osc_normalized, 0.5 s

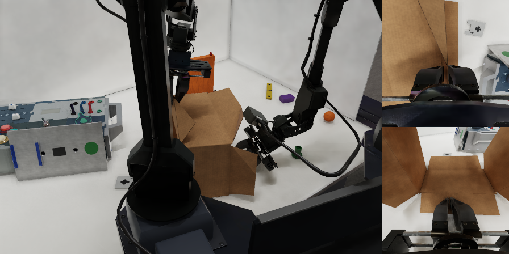R 182 51 15, 17 82 -55, 98 -21 0, 0. L 264 179 188, 1 13 -99, 23 96 13, 3. Camera -395 415 586, 76 -33 -56, -39 -92 0

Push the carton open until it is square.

[-0.004, -0.001, 0.000, -0.002, -0.001, -0.003, 1.00, 0.002, 0.003, 0.004, 0.000, 0.000, 0.000, 1.00]
